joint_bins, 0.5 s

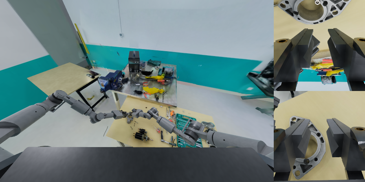R joints 128 -103 -113 -43 10 32 1, 596 76 108, 53 47 -70, 67 -75 0, 23. L joints 30 62 35 -89 22 38 60, 563 137 123, 48 -48 -74, 71 70 0, 20. Torso joints 88. Base. Camera 105 1 959, 71 1 -70, 0 -100 -1

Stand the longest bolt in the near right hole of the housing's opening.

127 131 124 116 127 139 135 86 128 128 128 128 128 128 128 75 128 128 128 128
